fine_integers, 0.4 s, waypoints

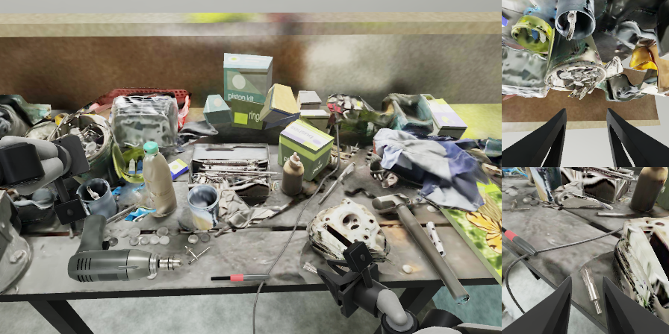R 335 -143 59, 73 57 -39, 61 -79 0, 30. L 473 379 247, 66 30 -69, -41 91 0, 39. Camera -28 38 743, 70 -3 -72, -3 -100 1
33488,-14278,5911,-22239,-7635,-14818,2969,47255,37920,24717,-4864,22871,2102,3936

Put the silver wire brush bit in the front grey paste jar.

34108,-14256,4782,-22252,-7475,-15075,2946,46840,37965,25668,-4855,22772,2089,4080
